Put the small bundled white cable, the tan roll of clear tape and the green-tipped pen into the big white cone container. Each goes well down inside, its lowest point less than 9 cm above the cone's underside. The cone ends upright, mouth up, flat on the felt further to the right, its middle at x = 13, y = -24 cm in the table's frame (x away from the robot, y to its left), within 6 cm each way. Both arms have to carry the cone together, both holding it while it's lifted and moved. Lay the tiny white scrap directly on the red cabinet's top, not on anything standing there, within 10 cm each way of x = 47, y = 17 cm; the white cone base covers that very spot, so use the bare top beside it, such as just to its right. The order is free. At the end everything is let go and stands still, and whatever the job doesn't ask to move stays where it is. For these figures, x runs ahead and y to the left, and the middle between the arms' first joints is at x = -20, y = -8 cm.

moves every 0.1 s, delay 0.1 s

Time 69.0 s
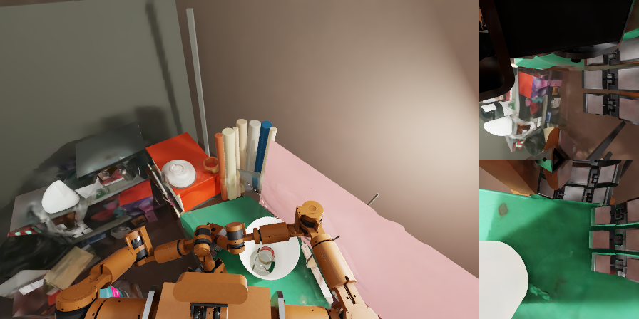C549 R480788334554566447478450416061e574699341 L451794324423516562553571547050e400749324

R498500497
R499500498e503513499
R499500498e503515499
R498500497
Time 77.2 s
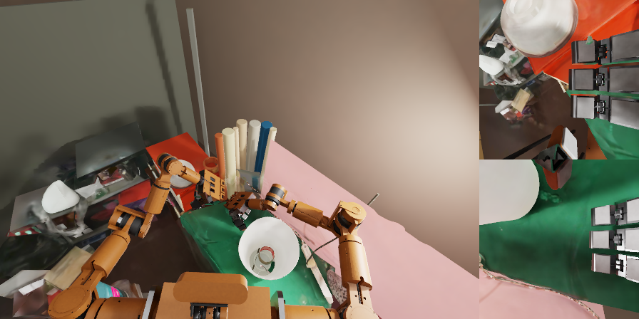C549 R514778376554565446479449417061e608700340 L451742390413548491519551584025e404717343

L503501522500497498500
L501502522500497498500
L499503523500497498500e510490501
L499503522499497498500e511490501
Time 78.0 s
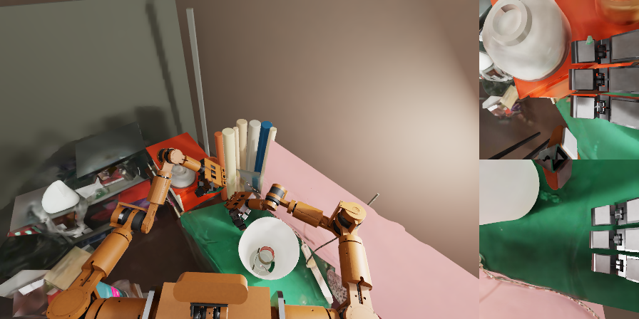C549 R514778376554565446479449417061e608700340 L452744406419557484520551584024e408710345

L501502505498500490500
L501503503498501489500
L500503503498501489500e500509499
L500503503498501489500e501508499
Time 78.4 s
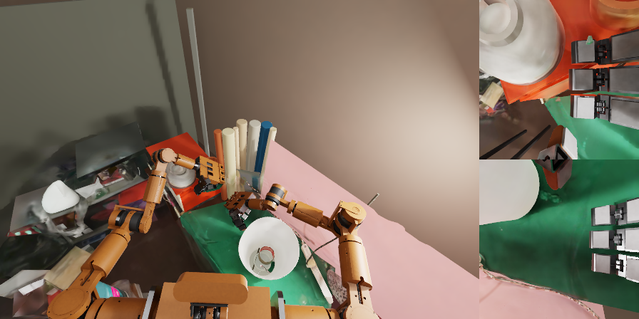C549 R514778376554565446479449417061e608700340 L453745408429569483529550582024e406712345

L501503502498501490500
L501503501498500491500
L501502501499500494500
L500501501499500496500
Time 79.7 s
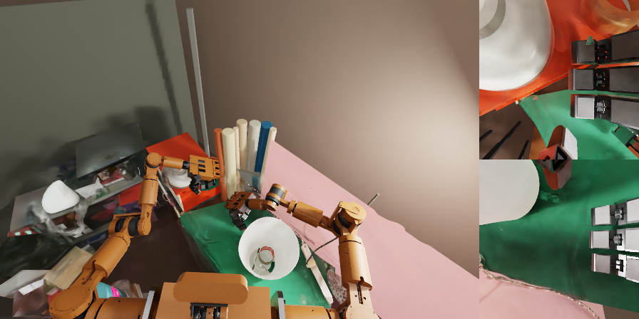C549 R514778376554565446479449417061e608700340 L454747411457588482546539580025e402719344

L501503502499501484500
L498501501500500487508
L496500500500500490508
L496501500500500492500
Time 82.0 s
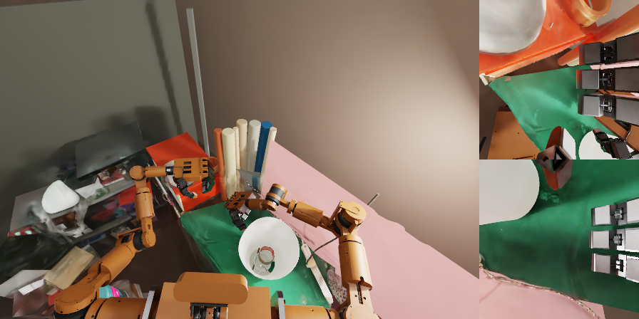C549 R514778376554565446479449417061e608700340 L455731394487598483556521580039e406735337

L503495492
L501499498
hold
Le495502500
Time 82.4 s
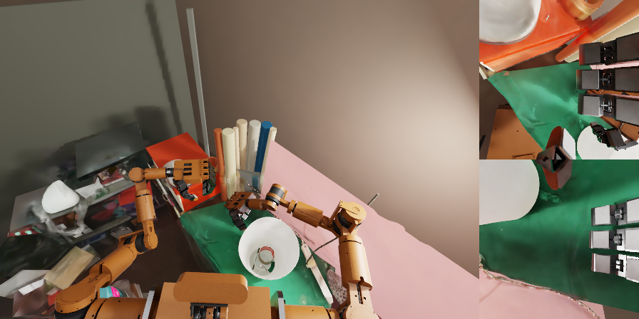C549 R514778376554565446479449417061e608700340 L456730392487598483556521580039e407736335

Le495502500
hold
hold
hold
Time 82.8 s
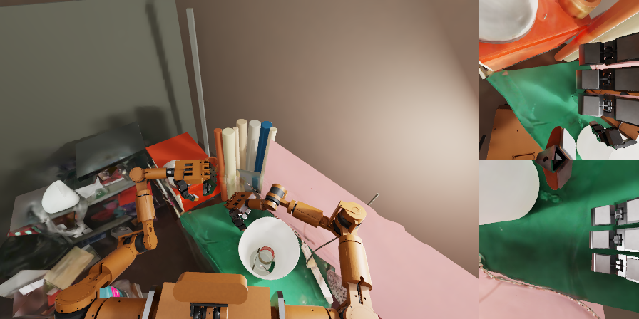C549 R514778376554565446479449417061e608700340 L457729392487598483556521580039e407736335

hold
hold
hold
hold
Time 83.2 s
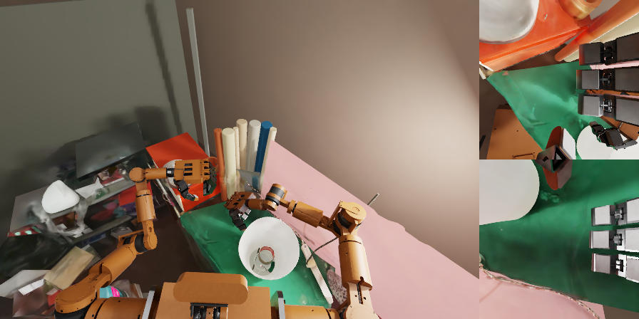C549 R514778376554565446479449417061e608700340 L457730392487598483556521580039e407737335

hold
hold
hold
hold
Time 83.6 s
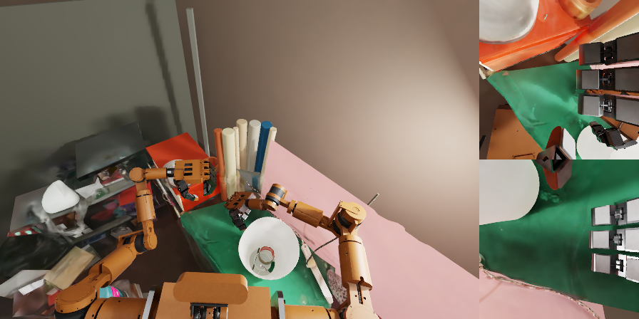C549 R514778376554565446479449417061e608700340 L457730392487598483556521580039e407737335

done
